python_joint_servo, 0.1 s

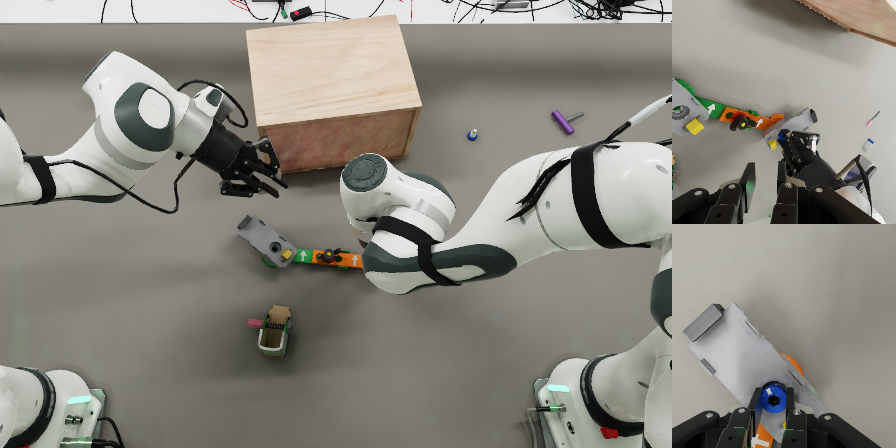R joints 59 16 -4 -131 -5 137 141, 282 -128 58, -3 -18 -98, -99 -16 6, 23. L joints -30 2 -7 -133 -65 134 -14, 367 81 221, -19 -68 -71, 47 -70 54, 23. Camera -60 -3 1028, 40 -3 -92, -3 -100 2
right.servo_j([1.030, 0.280, -0.062, -2.278, -0.092, 2.389, 2.465])
right.gripper.move(0.023)
left.servo_j([-0.529, 0.037, -0.127, -2.319, -1.128, 2.336, -0.251])
left.gripper.move(0.023)

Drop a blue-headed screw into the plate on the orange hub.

right.servo_j([1.030, 0.280, -0.062, -2.278, -0.092, 2.389, 2.468])
right.gripper.move(0.004)
